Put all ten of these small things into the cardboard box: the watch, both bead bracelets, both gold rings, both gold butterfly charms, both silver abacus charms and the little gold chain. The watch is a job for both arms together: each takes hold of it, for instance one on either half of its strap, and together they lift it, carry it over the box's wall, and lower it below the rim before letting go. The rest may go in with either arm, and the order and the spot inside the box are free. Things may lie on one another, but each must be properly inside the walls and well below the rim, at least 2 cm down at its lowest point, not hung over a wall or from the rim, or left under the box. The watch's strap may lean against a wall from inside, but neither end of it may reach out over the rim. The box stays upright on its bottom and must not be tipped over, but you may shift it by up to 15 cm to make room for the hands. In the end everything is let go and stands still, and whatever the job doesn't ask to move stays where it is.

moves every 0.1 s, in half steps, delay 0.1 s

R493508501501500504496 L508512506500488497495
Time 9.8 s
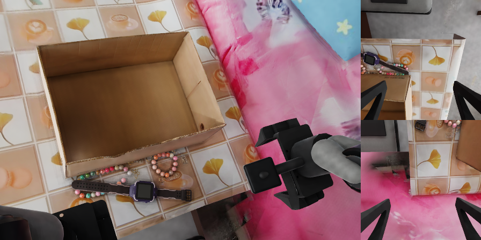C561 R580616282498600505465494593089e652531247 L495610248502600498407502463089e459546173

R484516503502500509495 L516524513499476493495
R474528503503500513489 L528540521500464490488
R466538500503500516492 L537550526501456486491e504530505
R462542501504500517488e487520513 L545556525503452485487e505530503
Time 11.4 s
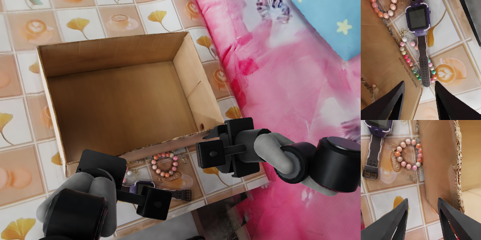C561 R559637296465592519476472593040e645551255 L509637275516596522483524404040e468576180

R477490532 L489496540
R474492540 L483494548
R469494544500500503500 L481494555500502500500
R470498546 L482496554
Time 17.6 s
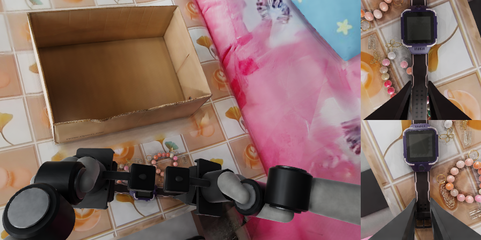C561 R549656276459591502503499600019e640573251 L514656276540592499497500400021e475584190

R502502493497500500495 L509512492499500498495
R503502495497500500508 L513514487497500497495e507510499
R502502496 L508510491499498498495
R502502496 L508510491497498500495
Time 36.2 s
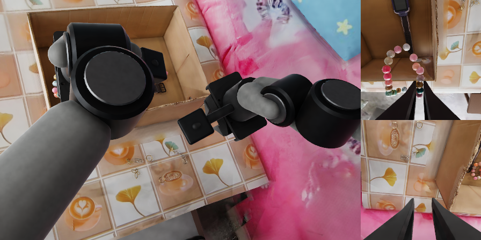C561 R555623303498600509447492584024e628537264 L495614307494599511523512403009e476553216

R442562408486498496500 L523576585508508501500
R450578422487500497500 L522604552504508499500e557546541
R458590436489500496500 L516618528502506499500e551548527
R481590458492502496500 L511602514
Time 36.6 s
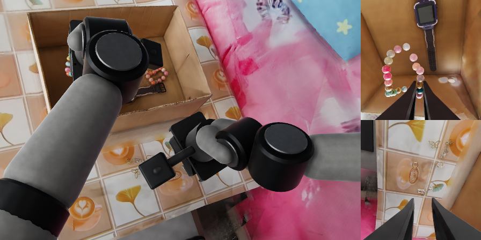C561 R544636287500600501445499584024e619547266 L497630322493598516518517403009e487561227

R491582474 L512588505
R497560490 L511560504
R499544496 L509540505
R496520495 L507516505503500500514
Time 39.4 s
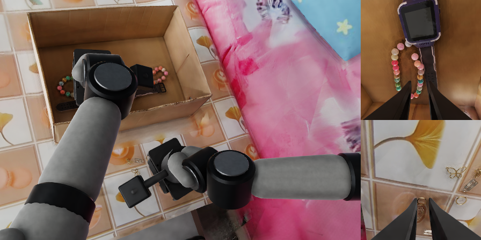C561 R542656283500600500446501584015e612561265 L499648323494598516518517403022e495569230

R502504493497500500495
R503504495497500500495
R503502495499500498495
R502502493499500498495
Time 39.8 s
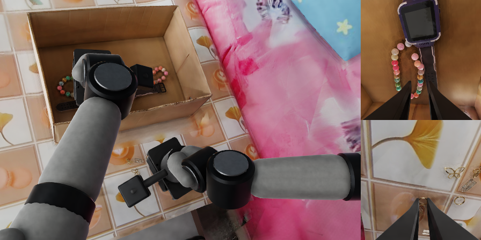C561 R541656283500600500446500584011e612561265 L499648323494598516518517403022e495569230

R503504495499500498495
R503504495499500498509
R503502495
R503502495
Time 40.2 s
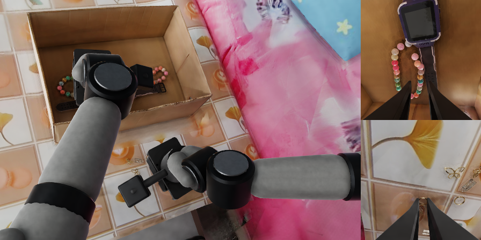C561 R541656283500600500446500584011e612561265 L499648323494598516518517403022e495569230

R503502495
R503502495
R503502495
R503502495
R503504495
R505482496 L500480500
R503462497 L500462500
R517420520 L500420497500520500500
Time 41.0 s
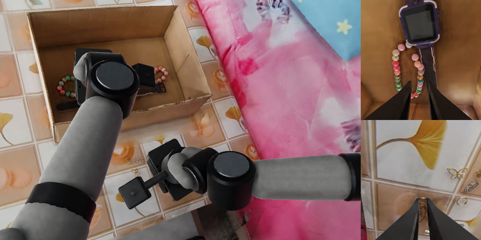C561 R542655282501600498445502584011e613559266 L500646324494599516518517403022e494568229

R527386551 L493398485496536498500
R545382579506504501500 L482396460494546499500
R554396587 L475410438494550502500
R559414594 L468446405491552502500
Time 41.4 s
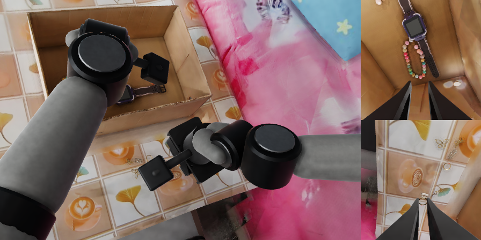C561 R548637289501600498445502584011e620547266 L501626320500599515490515402022e483559223

R555422600 L462468386490550503500
R526434616507502502500 L474496378487550503505
R506444623511504504500 L494510386490550503505
R458470613519504507500 L538524411491548502500
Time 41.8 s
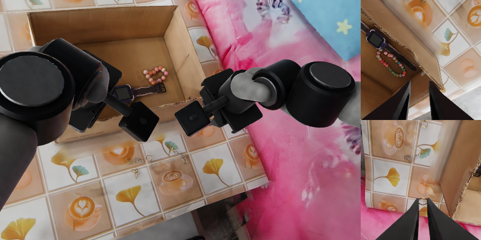C561 R557624309500600499447501584011e624538265 L498621298502600508454508412025e471550210

R421490599526502510500 L573536432493548501500
R395522580526500512500 L599548459496546501500
R394542570526500512500 L610556479497544500500
R415568563526500512500 L606574490496542498500
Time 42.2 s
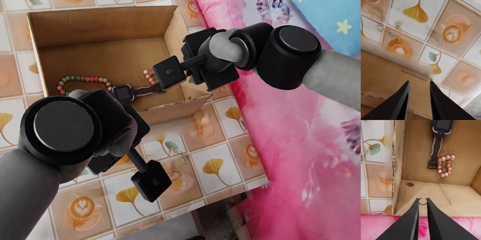C561 R544625329496599515450484585011e612545268 L511628286500600502427502431027e471551208

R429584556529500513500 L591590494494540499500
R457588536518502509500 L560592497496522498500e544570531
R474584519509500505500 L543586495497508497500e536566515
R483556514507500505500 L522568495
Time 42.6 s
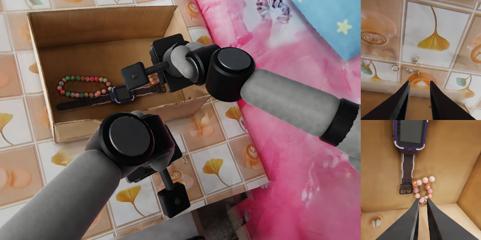C561 R534644339491595529452470582011e599559268 L526645285499600499414499449027e478562216

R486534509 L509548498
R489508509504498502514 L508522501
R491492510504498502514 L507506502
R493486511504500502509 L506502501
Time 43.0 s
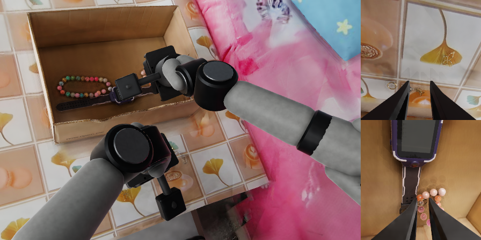C561 R533652339490595530451469582019e594564266 L527653285499600498414498449027e481568217

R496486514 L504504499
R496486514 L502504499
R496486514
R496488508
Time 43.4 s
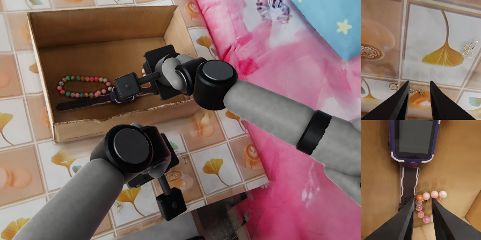C561 R533652339489595530452468582024e593564266 L527653285500600499414499449027e481568217

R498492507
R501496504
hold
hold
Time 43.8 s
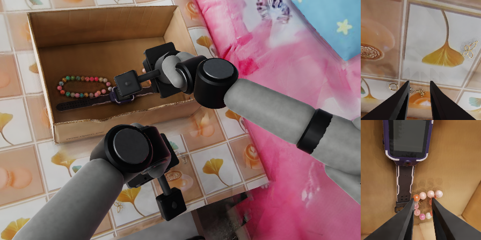C561 R533650340489594531452467581024e593563267 L527653285500600499414499449027e481568216

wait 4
L495484488
L491470476500502500500
L476472450500506500500
L458484428500508503500
L460504427498506501500
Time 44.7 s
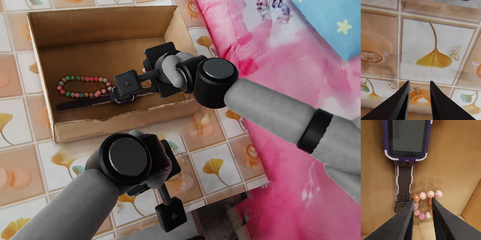C561 R533650340489594531452467581024e593563267 L526649279501600500412501453027e477565212

L466516440498504501500
L479520465
L489522478
L498514488
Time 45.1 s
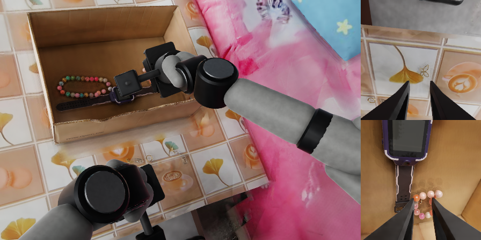C561 R533650340489594531452467581024e593563267 L521651270501600500411501455027e472562205

L498506491
L496502495
L497502497
L497502497
L496502495
L497502497
hold
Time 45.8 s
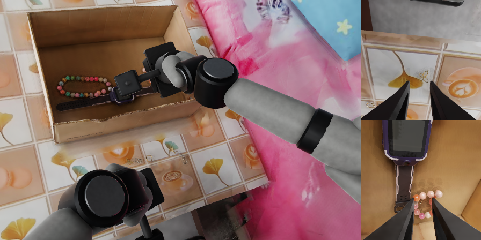C561 R533650340489594531452467581024e593563267 L521652269501600499411501455027e472563205

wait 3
L499502498
L497506497
L496510495
L495512494
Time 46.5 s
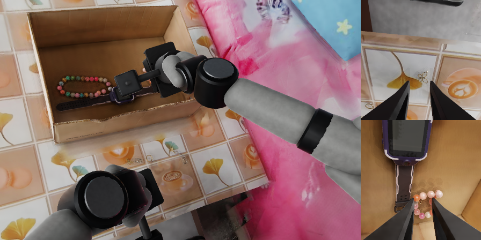C561 R533650340489594531452467581024e593563267 L521653268501600500411501455027e472563205

L496512495
L497508497
L500508497
L503508497
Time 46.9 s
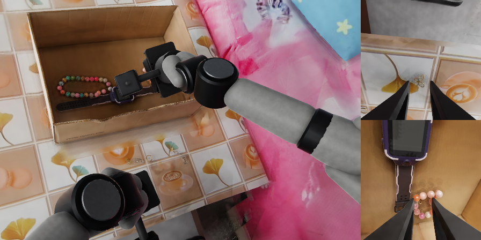C561 R533650340489594531452467581024e593563267 L520655268501600500411500455027e472563204

L503508497
L503508497
L503508500
L503504500500500500495
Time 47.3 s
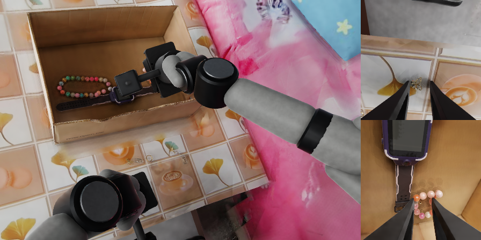C561 R533650340489594531452467581024e593563267 L519656267500600499411500454027e472564204

L502504499500500500495
L504504499500500500495
L504504499500500500495
L504504499500500500495
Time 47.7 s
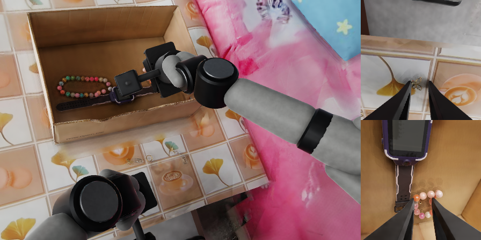C561 R533650340489594531452467581024e593563267 L519656267500600499411500455021e472564204

L506504498499500498495
L506504498499500498495
L504502499499500498495
L506502498499500498495
